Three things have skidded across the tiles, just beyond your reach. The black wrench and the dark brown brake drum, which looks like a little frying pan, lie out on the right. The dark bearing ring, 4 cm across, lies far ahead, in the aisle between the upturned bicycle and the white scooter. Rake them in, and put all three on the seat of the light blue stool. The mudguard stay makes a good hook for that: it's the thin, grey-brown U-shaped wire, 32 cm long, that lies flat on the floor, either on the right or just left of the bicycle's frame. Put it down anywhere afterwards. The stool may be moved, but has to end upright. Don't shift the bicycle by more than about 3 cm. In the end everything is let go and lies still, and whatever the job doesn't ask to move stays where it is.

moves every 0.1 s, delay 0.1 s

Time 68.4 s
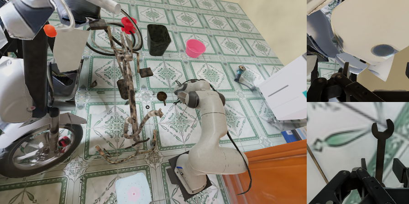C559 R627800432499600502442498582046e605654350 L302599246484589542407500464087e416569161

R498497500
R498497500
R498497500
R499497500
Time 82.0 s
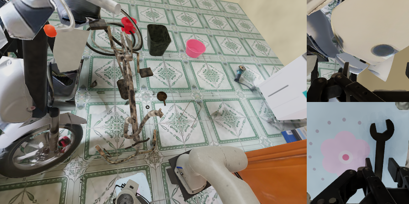C559 R505764227501600497404500471032e587623191 L302599246484589542407500464087e416569161

R491507504503500501513
R491507505503500501506
R493507505
R495506504
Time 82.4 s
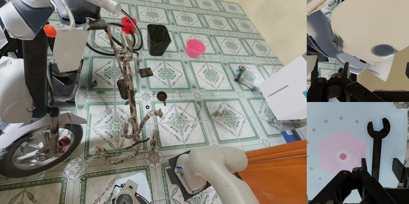C559 R504764227500600499404500471045e587625191 L302599246484589542407500464087e416569161

R498504502
hold
hold
R501498498
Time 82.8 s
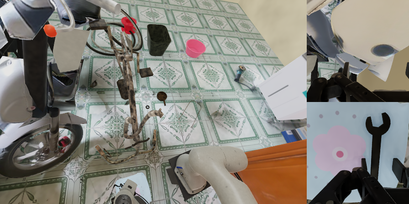C559 R503766228500600500404500471045e587627190 L302599246484589542407500464087e416569161

R501497498
R501497499
R501497499
R501497499
R501497499
R501497499
R501497499
R501497499
R501498499
R501498499
R502498500
R502498500
R502499500
hold
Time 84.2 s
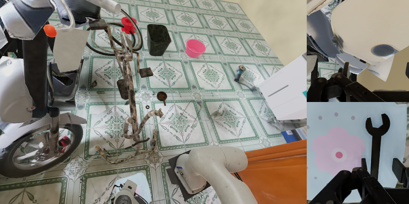C559 R503765228500600500404500471045e587627191 L302599246484589542407500464087e416569161

hold
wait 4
R501483502
R501465503
R508440512
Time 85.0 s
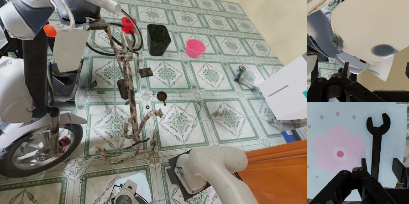C559 R502762229499600501404499471045e589623191 L302599246484589542407500464087e416569161

R517422518
R528415525497502498500
R537414530496503496500
R543418533495504495500
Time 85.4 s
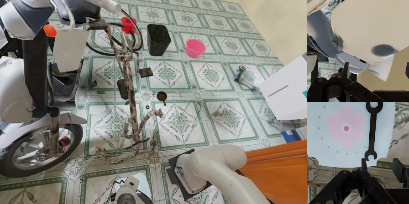C559 R503738238496600505404498471045e598609196 L302599246484589542407500464087e416569161

R546421535495504495500
R547424535495503495500
R547426534496503496500
R546427534497503497500
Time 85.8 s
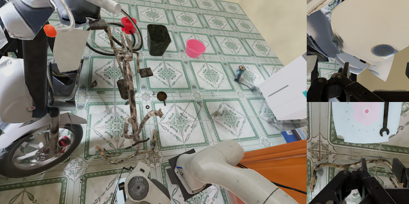C559 R515713251499600502404500474045e612594206 L302599246484589542407500464087e416569161

R544427535498502498500
R543424537
R543421539
R545421542503501502500
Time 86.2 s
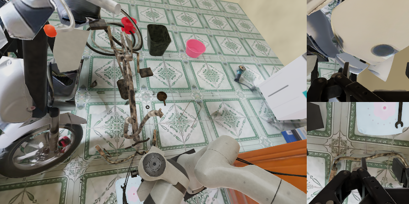C559 R528693262504600498403503476045e629593213 L302599246484589542407500464087e416569161

R548422544503500503500
R551430551503500504500
R552437557502500504500
R551452567501500504500
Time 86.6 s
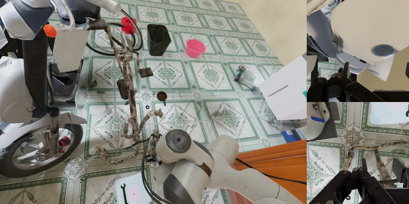C559 R542672277504600499403503478045e637602210 L302599246484589542407500464087e416569161

R549465574501500503500
R545484580
R541497582
R533513585499500501500e438440518
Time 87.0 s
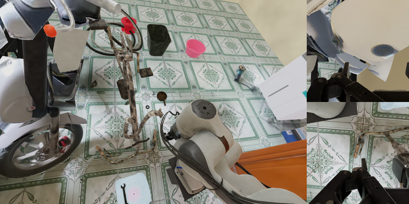C559 R556666301501600501402501479045e628601207 L302599246484589542407500464087e416569161

R527525585e437423541
R522537582497499501500
R519544580496499500500
R517552578496499500500
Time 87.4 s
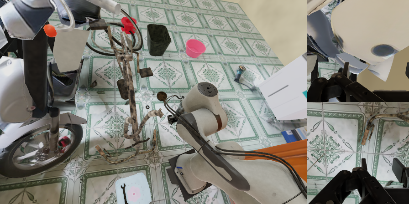C559 R565676325500600502402501480045e611584218 L302599246484589542407500464087e416569161

R515556577496500500500
R513560576496500500500
R512562577497500501500
R511566578497499501500
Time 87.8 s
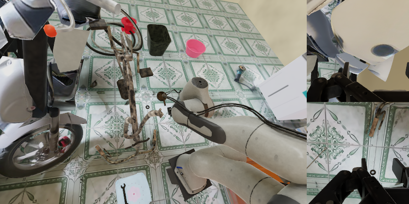C559 R570695344501600502402501481045e598566249 L302599246484589542407500464087e416569161

R511569578
R511572578
R511574579499500502500
R511575580
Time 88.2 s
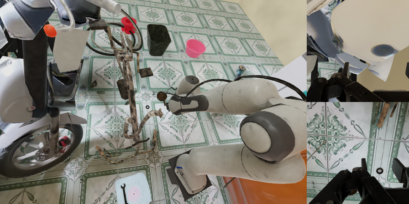C559 R574715362501600499402501479045e593565287 L302599246484589542407500464087e416569161

R512575581
R513574582501503501500
R514572584501503500500
R514571586502502500500
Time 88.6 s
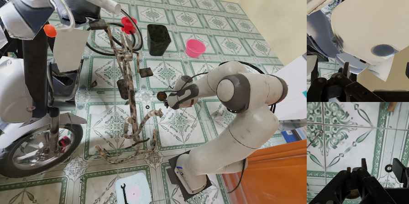C559 R578738380499600498402499480045e594579319 L302599246484589542407500464087e416569161

R514569587503502500500
R514569587503501500500
R516569587503500500500
R517570585
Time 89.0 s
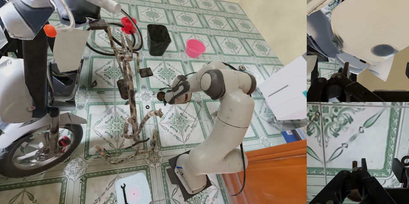C559 R581760400499600498401499483045e595601339 L302599246484589542407500464087e416569161

R518571582
R516566570
R514561560
R510545546
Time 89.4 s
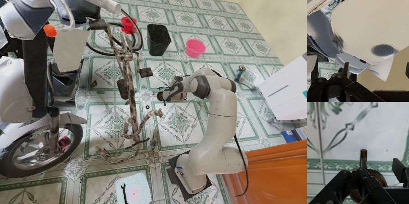C559 R584782415499600499402499483045e596624349 L302599246484589542407500464087e416569161

R507530536
R506511529
R506497524
R506489521
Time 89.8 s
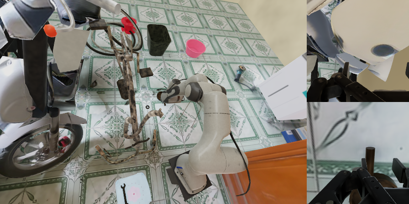C559 R585794420499600499402499483045e596637351 L302599246484589542407500464087e416569161

R506485519
R505485517
R505485515
R505487512
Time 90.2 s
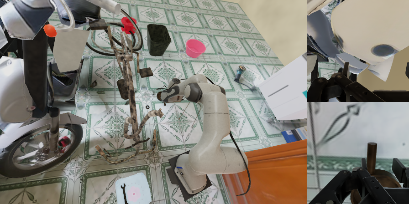C559 R585792423500600500402500482045e596638351 L302599246484589542407500464087e416569161

R504490507
R502493502
R500495499
R498496497
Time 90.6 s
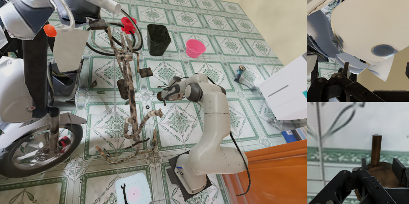C559 R587791425500600500402500482045e597638351 L302599246484589542407500464087e416569161

R497498497
R498498496
R499499496
R500499497
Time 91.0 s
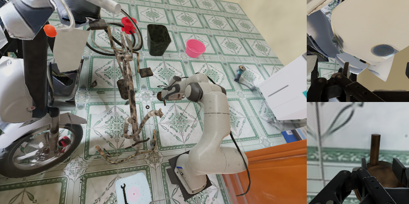C559 R586790425499600500402499482045e597637351 L302599246484589542407500464087e416569161

R500499498
hold
hold
hold
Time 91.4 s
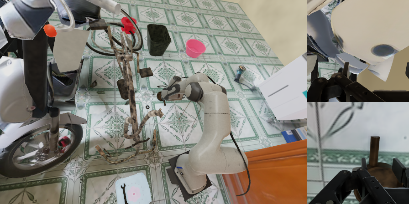C559 R586790424499600499402499482045e597637351 L302599246484589542407500464087e416569161

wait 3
R501508502501501500500
R501515502
R501524503
R502532504
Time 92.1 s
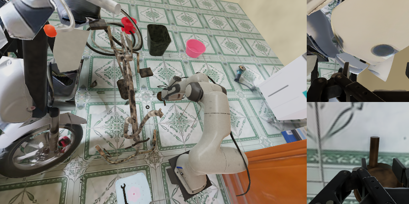C559 R586791423499600499402499483045e597638351 L302599246484589542407500464087e416569161

R502535507501501500495
R501534511502501500495
R501529515502501500491
R500524517502500500494
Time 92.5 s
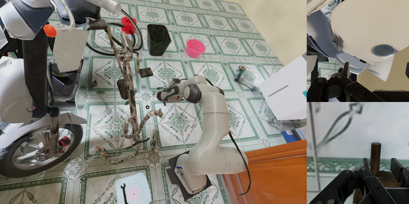C559 R586797423499600498401499484039e597643351 L302599246484589542407500464087e416569161

R499520518502500500489
R499517518501500499493
R499514514501500499495
R498513511
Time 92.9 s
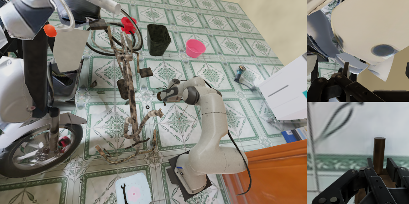C559 R586800426499600500401499484028e597647351 L302599246484589542407500464087e416569161

R498512507
R498511505
R498510504
R498510504
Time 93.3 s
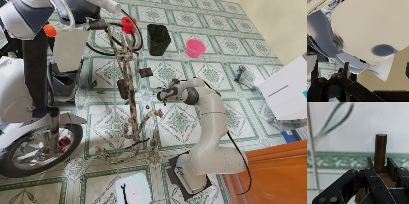C559 R586800427499600500401499484027e597649351 L302599246484589542407500464087e416569161

R498508505
R499506506
R500502505
R501500504
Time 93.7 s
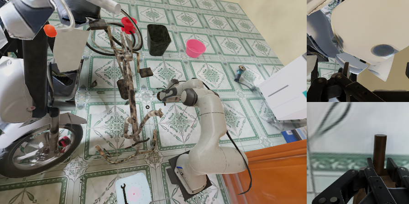C559 R585803427499600500401499484027e596651351 L302599246484589542407500464087e416569161

R502498503
R502498501
R502498500
R502499499
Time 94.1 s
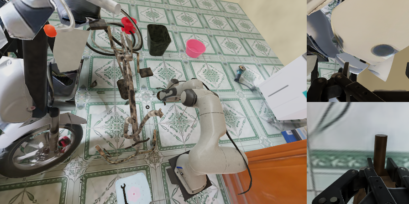C559 R586803428499600500401499484027e596652351 L302599246484589542407500464087e416569161

R501499498
R500499498
R500499498
R500499498
R500499498
R500499498
R500499498
R500499498
R500499498
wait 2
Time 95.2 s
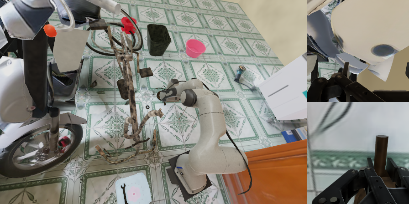C559 R586803428500600500401500483027e596652351 L302599246484589542407500464087e416569161

R500498500500500500473
R500498500500500500473
R500498501500500500477
R500498500500500500482
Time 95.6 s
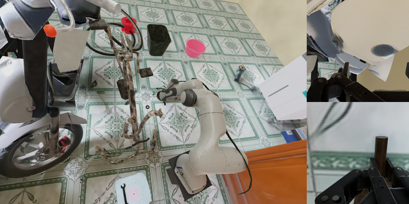C559 R586803428500600500401500483018e596652351 L302599246484589542407500464087e416569161

R500498501500500500482
R500498501500500500482
R500498501
R500498501
R500498501
R500498501
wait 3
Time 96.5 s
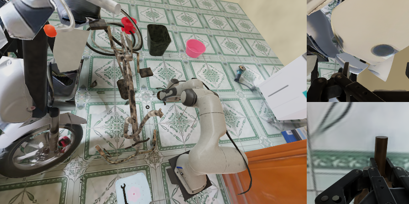C559 R586802428500600500401500483018e596651351 L302599246484589542407500464087e416569161

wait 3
R499484495
R498467491
R496444476
R493426463500499499490
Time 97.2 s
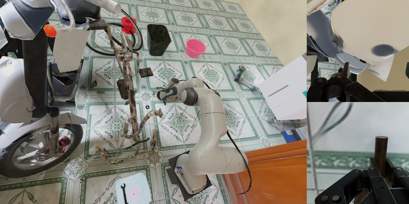C559 R585797426500600499401500483018e595643351 L302599246484589542407500464087e416569161

R491417446
R490413435
R490414426500499498490
R490417420
